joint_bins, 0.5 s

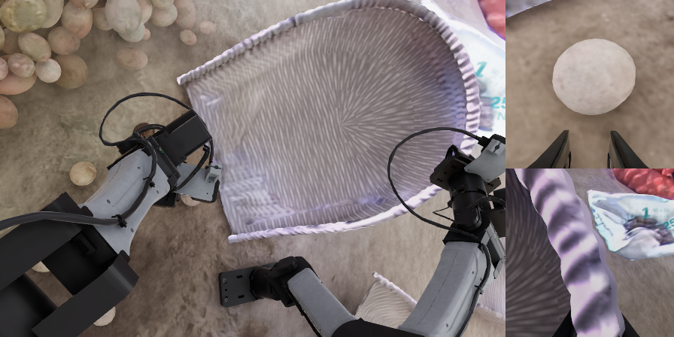R joints -56 62 64 -24 -13 -31, 232 -589 338, 69 -63 -37, -49 -77 41, 21. L joints -54 123 78 -21 28 45, 213 -117 24, -16 -57 -80, -96 27 0, 25. Camera 156 194 721, 10 -58 -80, -9 -81 58

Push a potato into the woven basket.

128 128 128 128 128 128 0 128 129 129 127 128 128 63
